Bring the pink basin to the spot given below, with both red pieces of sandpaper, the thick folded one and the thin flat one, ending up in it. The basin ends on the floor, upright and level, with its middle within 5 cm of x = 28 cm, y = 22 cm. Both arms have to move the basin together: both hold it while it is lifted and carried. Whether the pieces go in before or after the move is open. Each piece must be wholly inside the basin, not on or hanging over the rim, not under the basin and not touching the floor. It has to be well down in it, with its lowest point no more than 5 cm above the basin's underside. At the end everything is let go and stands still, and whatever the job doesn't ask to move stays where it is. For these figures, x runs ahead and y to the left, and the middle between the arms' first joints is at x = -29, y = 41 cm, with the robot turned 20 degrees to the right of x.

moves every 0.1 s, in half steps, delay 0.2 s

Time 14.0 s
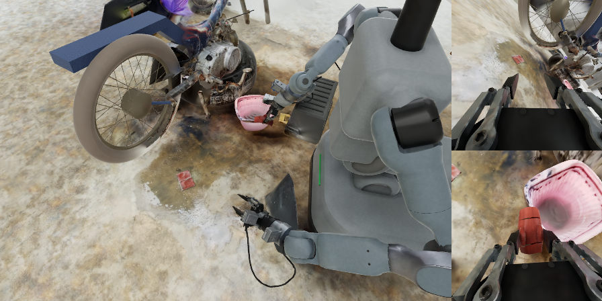C553 R543749490462591515533498594042e635639532 L500737371436534569535433566052e620662293

R497504564
R498504570500502500490
R498504568
R495516564
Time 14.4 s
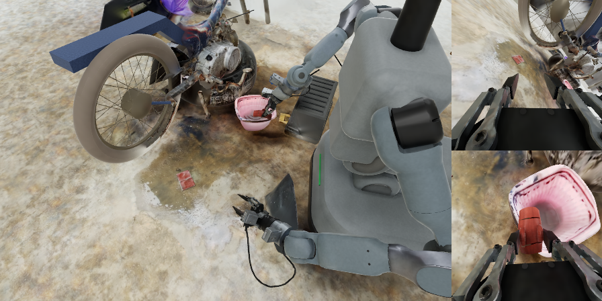C553 R542750503463592515534498594042e635632534 L500737371436534569535433566052e620662293

R495528562500502498490
R493550550
R486564531e507566474
R492552508e507556478
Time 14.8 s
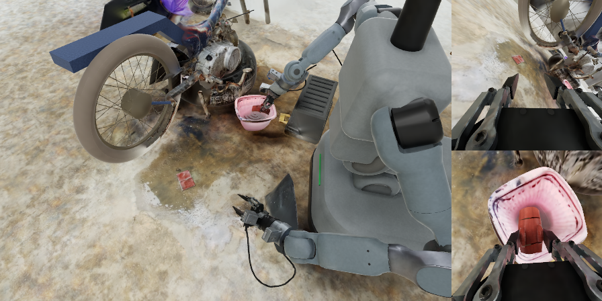C553 R541754515463592516534497594042e635630535 L500737371436534569535433566052e620662293

R497550512498502496490
R491562515
R493550510
R495552512
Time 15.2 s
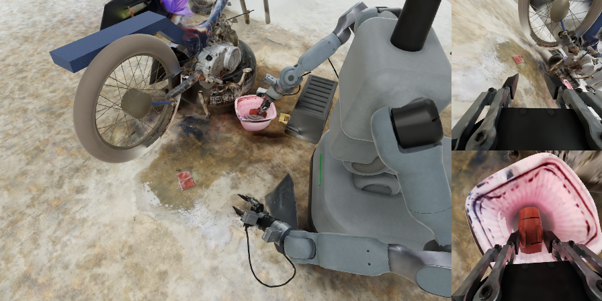C553 R539765517464592515534498594042e635640531 L500737371436534569535433566052e620662293

R489562515500502498490
R494550508
R496532508
R494524508
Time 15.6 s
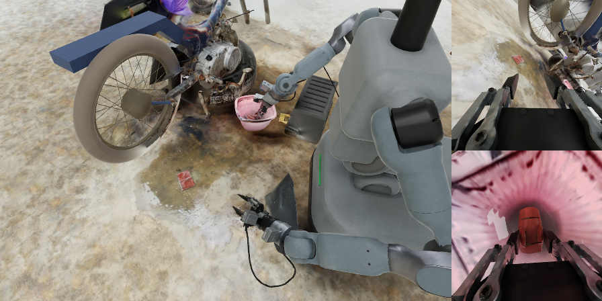C553 R537776519465593515535498594042e633649527 L500737371436534569535433566052e620662293

R498522502
R500516502
R498506502500500498516
R498502502500500498516
